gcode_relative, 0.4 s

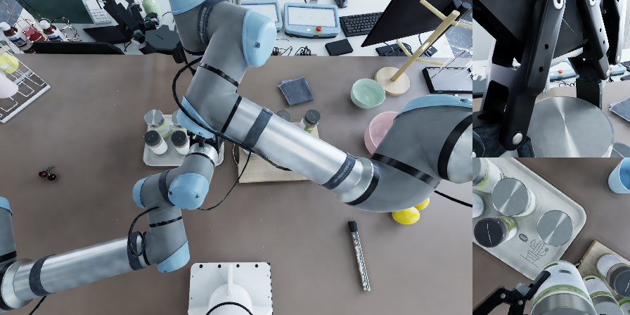R 544 35 257, -12 -8 -99, 56 -83 0, 69. L 549 34 207, 86 -17 -47, -19 -98 0, 66. Camera 197 -10 814, 34 -2 -94, -1 -100 1

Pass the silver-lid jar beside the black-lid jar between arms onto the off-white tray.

T1 G91 G1 X6.7 Y-32.2 Z38.1 A0.0 B-0.1 C-0.2 S84.4
T2 G91 G1 X-3.0 Y3.9 Z-4.0 A0.0 B0.0 C0.0 S26.4
